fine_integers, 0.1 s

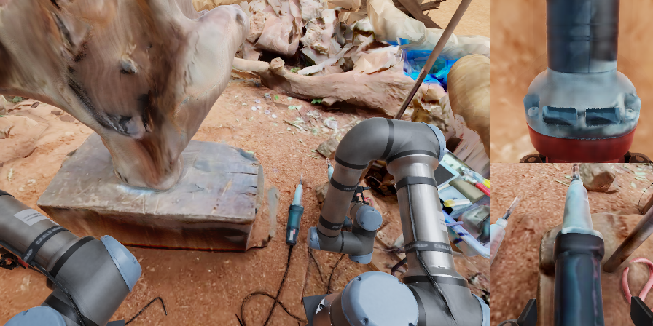R 497 -580 -108, 65 -22 -73, -9 -97 21, 87. L 452 748 -267, -9 -16 -98, 88 -47 0, 58. Camera -113 1 886, 66 -13 -74, -13 -99 6
49701,-58044,-10849,27236,-180,10270,8680,45166,74778,-26665,26043,15658,-2444,5765

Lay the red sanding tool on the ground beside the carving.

49712,-58047,-10846,27231,-179,10290,8725,45167,74778,-27189,26042,15649,-2471,1746
